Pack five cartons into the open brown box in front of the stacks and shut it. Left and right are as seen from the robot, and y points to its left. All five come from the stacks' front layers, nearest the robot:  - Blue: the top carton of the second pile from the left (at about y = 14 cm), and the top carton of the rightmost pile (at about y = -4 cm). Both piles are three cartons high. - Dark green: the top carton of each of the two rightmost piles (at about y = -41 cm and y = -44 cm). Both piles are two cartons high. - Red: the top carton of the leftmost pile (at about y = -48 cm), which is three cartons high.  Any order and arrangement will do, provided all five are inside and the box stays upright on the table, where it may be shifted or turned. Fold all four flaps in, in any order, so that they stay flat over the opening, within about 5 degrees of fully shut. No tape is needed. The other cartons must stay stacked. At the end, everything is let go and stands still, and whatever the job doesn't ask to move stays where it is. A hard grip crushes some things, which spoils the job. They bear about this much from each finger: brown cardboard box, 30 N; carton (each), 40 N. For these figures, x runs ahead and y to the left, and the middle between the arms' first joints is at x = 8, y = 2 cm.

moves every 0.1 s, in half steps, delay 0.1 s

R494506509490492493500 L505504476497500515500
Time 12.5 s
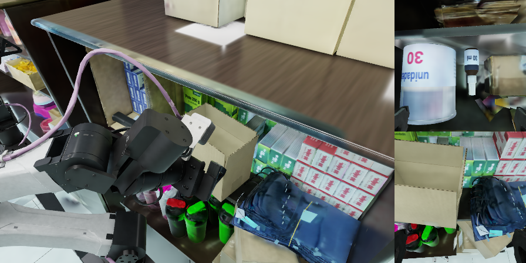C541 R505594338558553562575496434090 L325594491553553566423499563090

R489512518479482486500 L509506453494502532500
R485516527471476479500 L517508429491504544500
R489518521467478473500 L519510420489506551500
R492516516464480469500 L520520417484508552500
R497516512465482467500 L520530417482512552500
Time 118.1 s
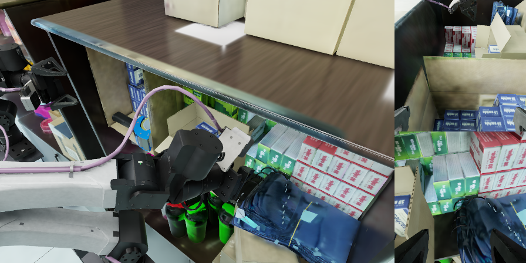C541 R527604343568541561565504424052 L414591404594500466499600500089

R548466504504478479500
R556458500503480475500
R577462492503484478500
R556468495503486480500
R554480512503484480500
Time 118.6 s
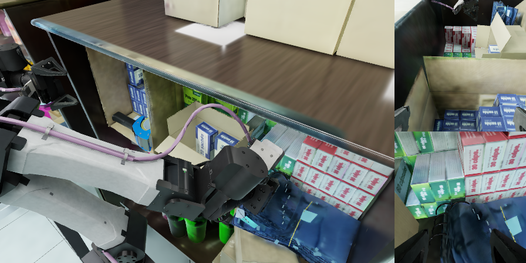C541 R540608339565542563568506427052 L414591404594500466499600500089

R559478525503482478500
R579488528501484482500
R576492540502484483500
R564484552503484480500
R551482557503484480500
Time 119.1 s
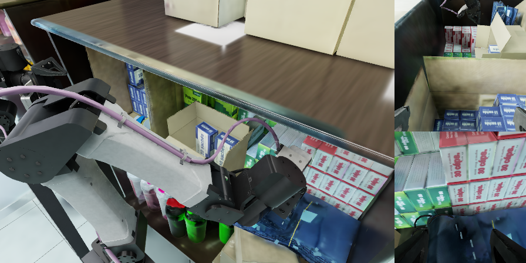C541 R553612342562541567571506430052 L414591404594500466499600500089

R541480547502490483500
R535478536502494486500
R530476530503496488500
R528478527503498490500
R521482524502498493500
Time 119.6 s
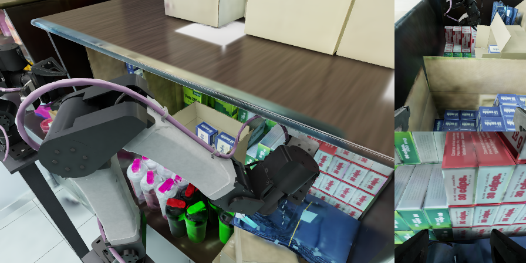C541 R560612350560539570576502434052 L414591404594500466499600500089

R517484522502498493500
R516486521504500495500
R517486519504500495500
R517486519
R515484516504498495500
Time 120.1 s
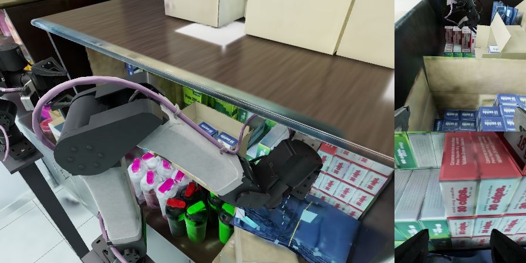C541 R563612353560538570575502434052 L414591404594500466499600500089

R510484513504498495500
R506484511504498495500
R504486509504498495500
R503486508502498493500
R503486508502498496500
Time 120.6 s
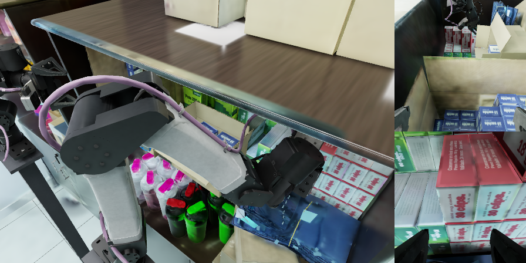C541 R564612354561538570575501434052 L414591404594500466499600500089

R503488508
R502490506
R500496503
hold
hold
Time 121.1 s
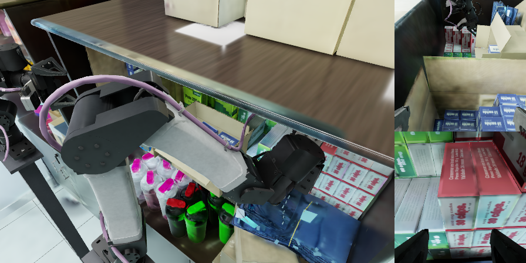C541 R564610355561536571576501434052 L414591404594500466499600500089

R502500506500498500500
R507500512
R512500516500496500500
R515500516
R510500510
R504500505
R504502505
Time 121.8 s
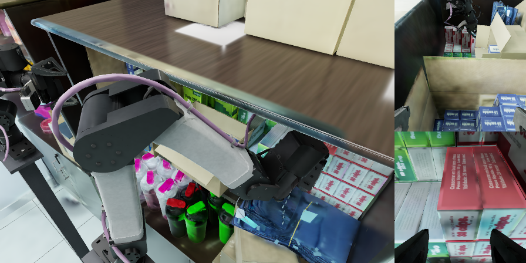C541 R566610358560536572577501436052 L414591404594500466499600500089

R509502508
R511502512
R514502512
R513500510
R514500509
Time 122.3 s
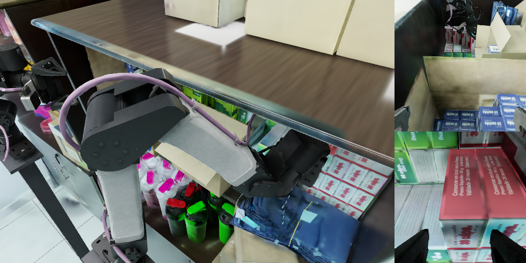C541 R568610360559536572577501437052 L414591404594500466499600500089

R513500510
R516502511
R512502509
R508502507
R504500505499498498495
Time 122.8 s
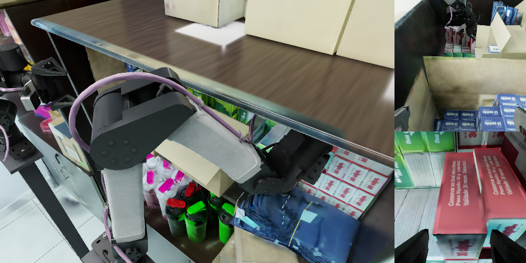C541 R570610361559536572577501436052 L414591404594500466499600500089

R502500503499498498495
R502500503499498498494
R502500503499498498494
R501500504499498498494
R501500504500498500494
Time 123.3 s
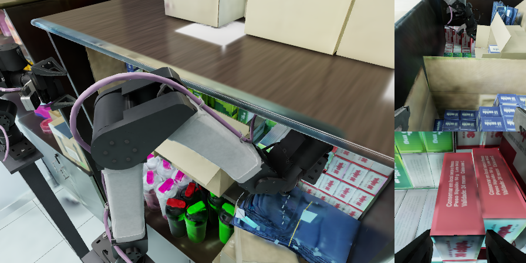C541 R570610361560536571576501436043 L414591404594500466499600500089

R499500506500498500494
R499500506500498500494
R498500507500496500494
R498500507500496500494
R498500507500498500494
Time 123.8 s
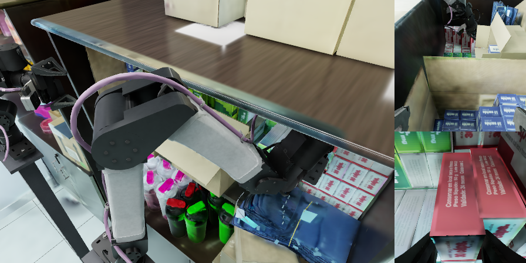C541 R570610361560536571576501435035 L414591404594500466499600500089

R499500506500498500494
R499500506500498500495
R499500506500498497495
R498500507500498497507
R499500506
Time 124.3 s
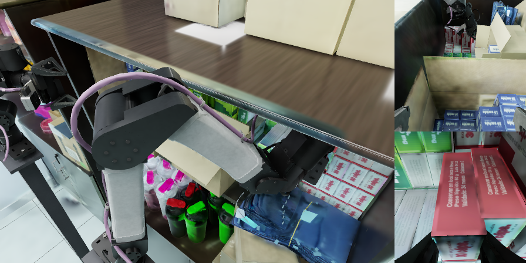C541 R570610361560537571577501436034 L414591404594500466499600500089

R498500504
R498500504
R499500506
R498500504
R498500504
R498500504
R498500504
R498500504
R498500504
R498500504
R496500505
R482494486
R467488467
R450476448
R435464431
R434452420
